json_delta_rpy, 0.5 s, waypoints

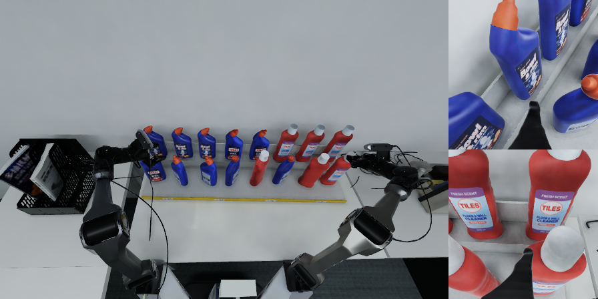R 403 -587 288, 80 0 -60, 2 -100 2, 74. L 435 284 280, 58 -58 -58, -79 -58 -20, 65. Camera -71 30 947, 62 -4 -79, -2 -100 3

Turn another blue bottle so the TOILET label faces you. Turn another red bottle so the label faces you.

{"right": {"position": {"x": -19.7, "y": 91.1, "z": 3.2}, "rotation": {"roll": 1.9, "pitch": 3.4, "yaw": 7.4}, "grip": 0.74}, "left": {"position": {"x": -6.9, "y": -212.3, "z": 11.9}, "rotation": {"roll": 6.4, "pitch": -0.8, "yaw": -17.8}, "grip": 0.66}}
